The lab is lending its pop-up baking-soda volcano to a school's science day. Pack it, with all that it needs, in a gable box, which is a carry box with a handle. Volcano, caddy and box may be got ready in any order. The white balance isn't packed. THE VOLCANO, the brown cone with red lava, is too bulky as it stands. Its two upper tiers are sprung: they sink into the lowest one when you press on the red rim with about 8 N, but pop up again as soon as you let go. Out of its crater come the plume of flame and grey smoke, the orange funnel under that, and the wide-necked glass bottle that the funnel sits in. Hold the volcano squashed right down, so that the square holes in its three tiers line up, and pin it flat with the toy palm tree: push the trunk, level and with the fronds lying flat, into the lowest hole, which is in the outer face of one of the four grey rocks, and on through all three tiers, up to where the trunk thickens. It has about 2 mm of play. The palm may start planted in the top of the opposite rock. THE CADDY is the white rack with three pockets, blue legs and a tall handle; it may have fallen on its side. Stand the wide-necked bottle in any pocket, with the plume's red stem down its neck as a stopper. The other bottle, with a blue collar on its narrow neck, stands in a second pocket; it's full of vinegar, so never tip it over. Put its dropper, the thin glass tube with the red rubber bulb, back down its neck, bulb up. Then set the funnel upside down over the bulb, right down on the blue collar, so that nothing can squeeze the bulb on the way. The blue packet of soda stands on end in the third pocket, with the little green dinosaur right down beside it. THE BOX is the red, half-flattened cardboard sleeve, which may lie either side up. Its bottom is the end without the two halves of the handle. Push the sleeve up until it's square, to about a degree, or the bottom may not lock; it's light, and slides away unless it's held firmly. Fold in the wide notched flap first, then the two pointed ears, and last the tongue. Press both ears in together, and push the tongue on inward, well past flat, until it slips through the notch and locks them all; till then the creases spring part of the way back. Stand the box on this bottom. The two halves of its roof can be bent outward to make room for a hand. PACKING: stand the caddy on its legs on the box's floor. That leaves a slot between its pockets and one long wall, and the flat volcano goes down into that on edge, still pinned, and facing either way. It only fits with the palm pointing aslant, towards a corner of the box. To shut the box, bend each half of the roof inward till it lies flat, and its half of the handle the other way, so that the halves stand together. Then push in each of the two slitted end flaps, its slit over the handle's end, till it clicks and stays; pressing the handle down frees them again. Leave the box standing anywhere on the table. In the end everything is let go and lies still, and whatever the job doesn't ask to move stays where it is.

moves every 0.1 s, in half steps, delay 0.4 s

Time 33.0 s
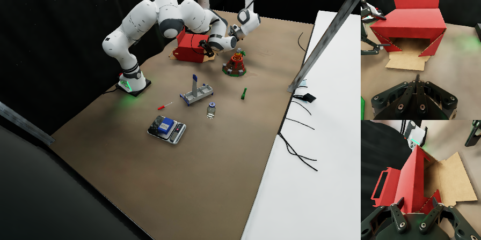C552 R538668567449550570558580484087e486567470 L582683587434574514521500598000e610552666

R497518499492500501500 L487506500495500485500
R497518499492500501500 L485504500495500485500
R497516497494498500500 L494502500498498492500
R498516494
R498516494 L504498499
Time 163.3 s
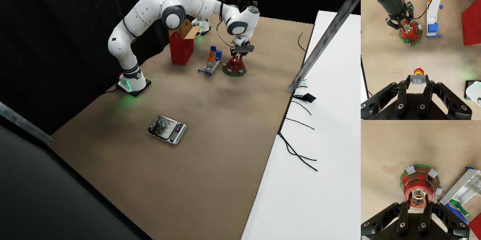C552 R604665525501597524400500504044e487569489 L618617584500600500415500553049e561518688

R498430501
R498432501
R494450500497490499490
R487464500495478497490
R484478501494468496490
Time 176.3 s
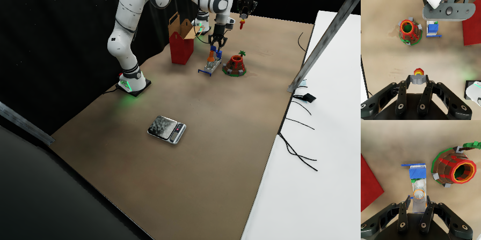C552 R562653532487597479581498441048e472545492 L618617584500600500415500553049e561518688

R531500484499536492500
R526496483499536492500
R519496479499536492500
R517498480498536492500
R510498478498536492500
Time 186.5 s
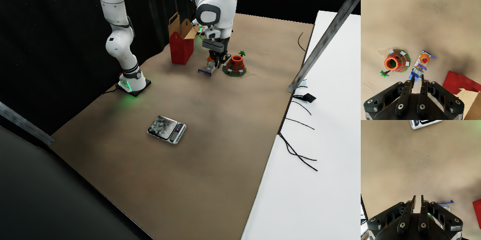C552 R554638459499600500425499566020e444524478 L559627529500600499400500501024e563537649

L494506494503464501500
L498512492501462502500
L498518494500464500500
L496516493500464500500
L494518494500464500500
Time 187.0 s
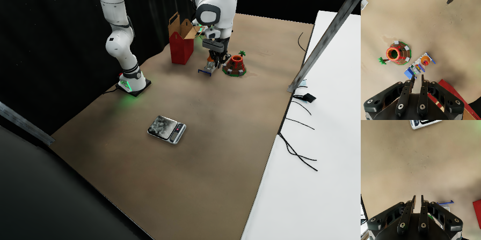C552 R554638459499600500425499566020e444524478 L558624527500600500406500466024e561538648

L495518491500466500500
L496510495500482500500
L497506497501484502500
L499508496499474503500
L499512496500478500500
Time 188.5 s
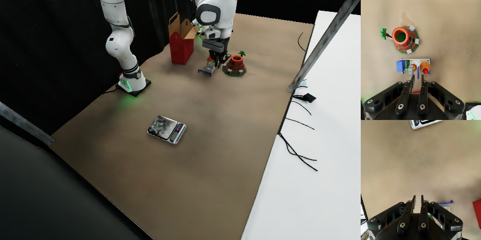C552 R554638459499600500425499566020e444524478 L556633525500600500448500415024e559543643

L504526501
L504530499
L501522497
L499514498
L500514500
L500518500
L501518497
L501516497
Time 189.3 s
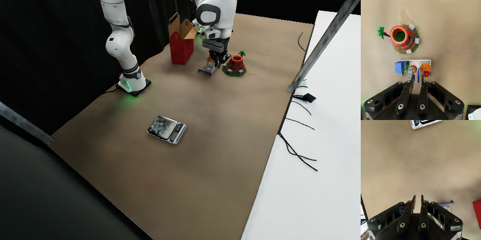C552 R554638459499600500425499566020e444524478 L557638525500600500448500415024e559544642

L501508497
hold
hold
L502502499500500500476
L500502500500500500476
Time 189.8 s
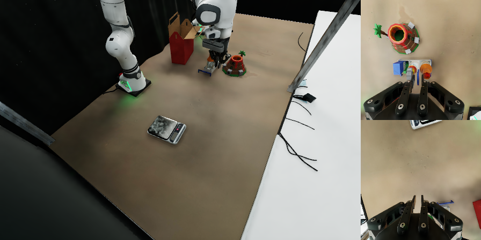C552 R554638459499600500425499566020e444524478 L556642525500600500448500415024e559544641

L500502500500500500478
L500502500500500500488
L500500500500500500494
L500500500500500500494
L500500500500500500494
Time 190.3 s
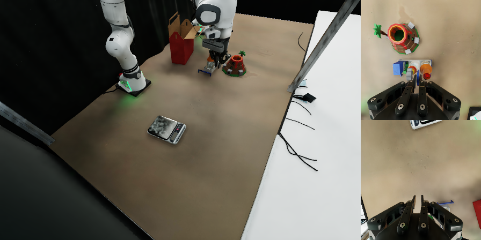C552 R554638459499600500425499566020e444524478 L557642525500600500448500415009e559545641

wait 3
L500472500
L500444500
L497408503
L494394508
L490390514501496502494
L487386513501494502494
L485378513500494500494
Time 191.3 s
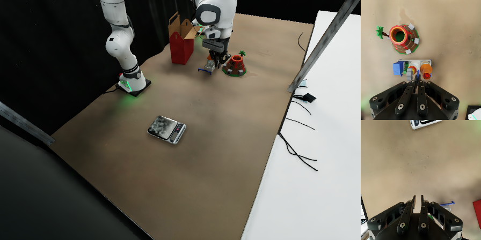C552 R554638459499600500425499566020e444524478 L557636524500600499448499415006e559544642

L483376514
L485382513502496499494
L488384514502494499494
L486388515
L482392514500496500494
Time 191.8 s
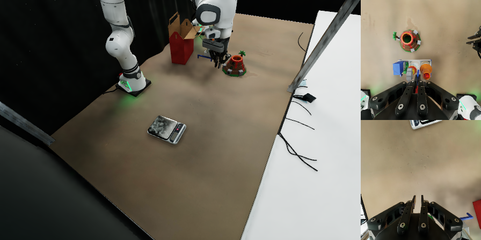C552 R554638459499600500425499566020e444524478 L554607527500600499451499413006e558539647

L475410521500494500494
L472424524500494500494
L464442533
L464448537500498500494
L461460542
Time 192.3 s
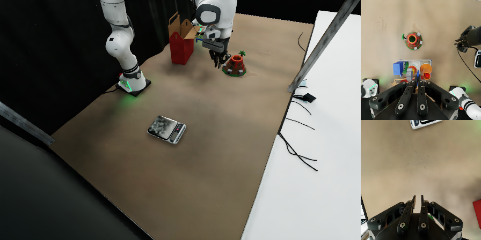C552 R554638459499600500425499566020e444524478 L550580531500600500455500411006e555540645

L458468545500496500494
L451478549
L450486548500498500494
L451492549500496500494
L449494550
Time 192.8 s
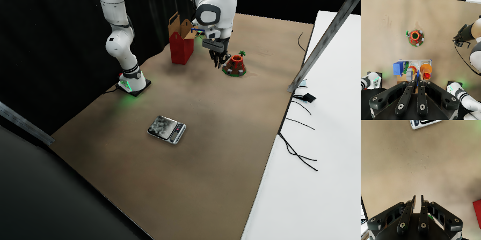C552 R554638459499600500425499566020e444524478 L541567539500600500458500409006e552537648

L449496550
L449498550499496503494
L453500549
L454502546
L456504546498498501494
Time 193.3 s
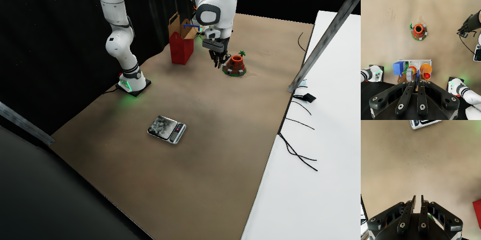C552 R554638459499600500425499566020e444524478 L528566551501600501461501408006e550528661

L457506541498496501494
L474504525
L481508519
L483510518
L478512524501498502494
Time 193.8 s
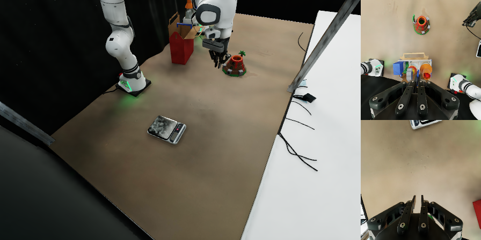C552 R554638459499600500425499566020e444524478 L517567562500600500463500407006e548523672

L487502517
L492500509
L492504509
L489506512
L489502512
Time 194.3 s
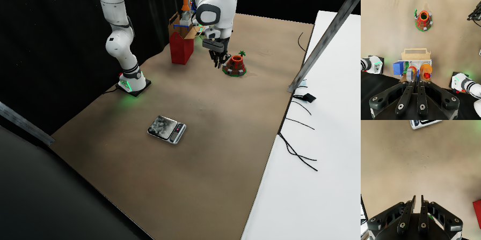C552 R554638459499600500425499566020e444524478 L510572568500600501465501406006e547521678

L494498506
L494498506498498501494
L492500509
L491500511
L494498508
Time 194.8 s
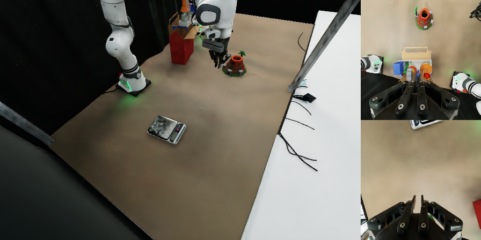C552 R554638459499600500425499566020e444524478 L509574570500600501465501406006e547520680

L498494501
L500492500
L500492500
L499492503
L499492503
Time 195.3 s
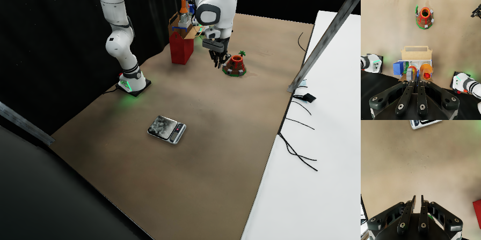C552 R554638459499600500425499566020e444524478 L507576571501600500466500406006e547520682

L499492503
L501496502
hold
hold
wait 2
R516508522 L492514502
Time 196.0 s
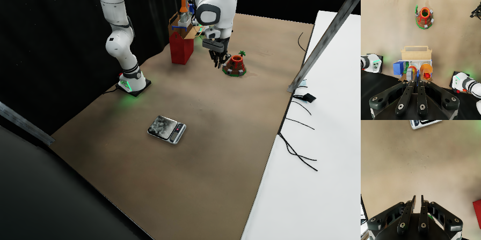C552 R554638459499600500425499566020e444524478 L507575571500600500466500406006e547520682

R533514544 L485528505
R546520559 L480536504
R546520552 L482532504501500502494
R542514545 L489526504
R541514550 L490526503
R540516552 L492528502
R541518550 L494528502
R541516548 L498530501
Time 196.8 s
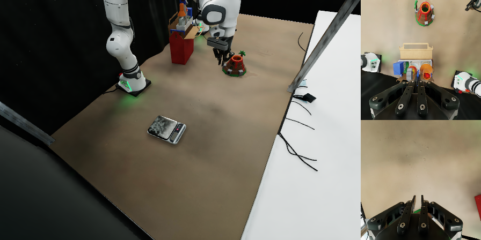C552 R562641471499600501425499566020e451527480 L504582573499600501465501406006e547520682

R541516548 L500530500
R541516550 L502538499
R541516550 L502544499
R541516550 L502556499
R541516550 L500562500
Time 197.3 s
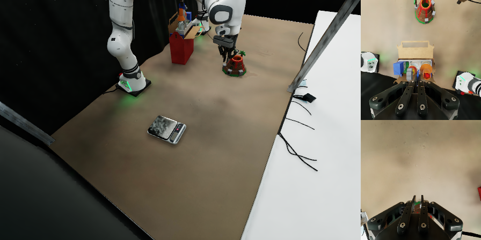C552 R572645483500600501425499566020e459533482 L502588573499600501465501406006e547520683

R541516550 L499566498
R541516550 L499568498
R541516550 L501570497
R541516550 L501570497
R541516550 L499570498
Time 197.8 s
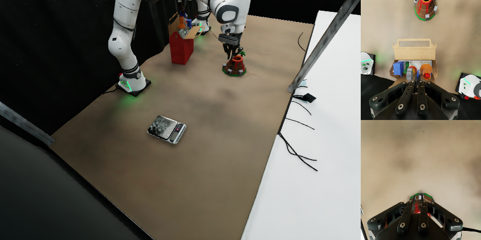C552 R582649497499600501425499566020e469541486 L503601573499600501465501406006e547520683

R543516549 L499570498
R541516548 L499568498
R537514543 L501558497
R526510529 L501540497
R521506525 L502528499
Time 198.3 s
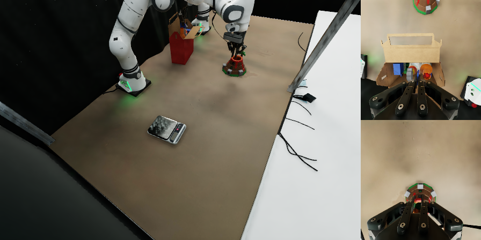C552 R593654512499600501425499566020e478553492 L503621573499600501465501406006e547521679

R517506522 L500522500
R518508524 L500524500
R513506515 L499516498
R509504508 L499512498
R507502508 L500512500
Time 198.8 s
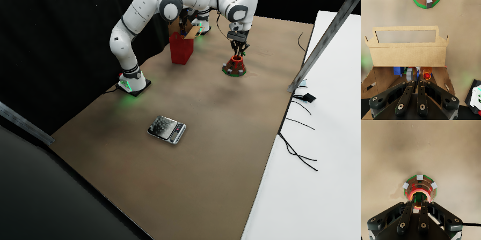C552 R601657521499600501425499566020e484565496 L503633573499600501465501406006e547522675

R507504510 L500514500
R504504507 L500516500
L499512498
L500514500
L500510500
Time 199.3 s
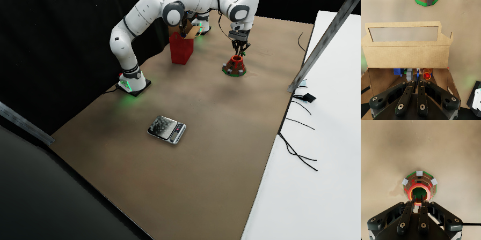C552 R603658524499600501425499566020e487571498 L503638573499600501465501406006e546523673

hold
hold
hold
hold
hold
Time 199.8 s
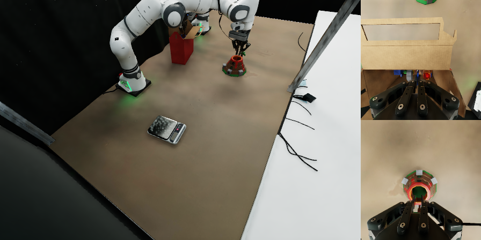C552 R604658525499600500425499566020e487573498 L503640573499600501465500406006e546523672

R500520500 L500502500500500500518
R499540498 L500502500500500500518
R502544499 L500502500500500500518
R504532499 L500502500500500500509
R503518501 L500470500
R503518501 L500440500
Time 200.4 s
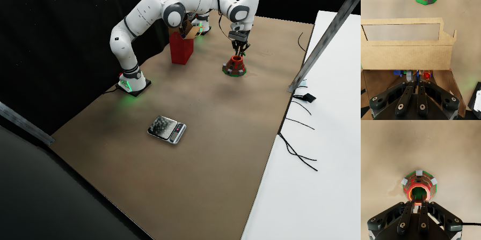C552 R603660525499600500425499566020e487574498 L503640573499600500465500406011e547523672

R503516501 L501444504
R503506501 L499448504
L498450501
L500452500
R500500500499500498540 L502446506
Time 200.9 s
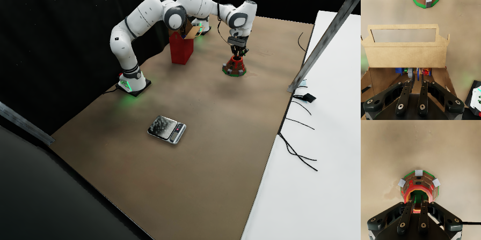C552 R604668525499600500425499566020e488576498 L503633573500600500465499406025e547522674

R500500500499500498540 L497446505
R500500500500500500540 L498452501
R500500500500500500540 L499448504
R500500500500500500540 L497446503
R500500500500500500540 L500452500
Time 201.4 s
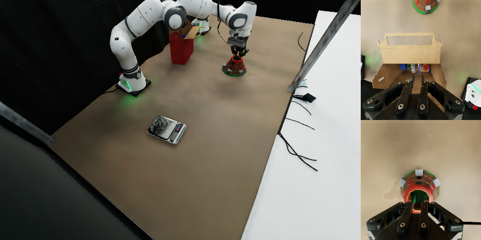C552 R604668525499600500425500566023e488577498 L503622573500600500465500406025e547521679

R500500500500500500540 L505450503
R500500500500500500540 L505452503
R500500500500500500540 L528464502499490504506
R500500500500500500540 L549488503496480508506
R500500500500500500540 L564522503493478511500
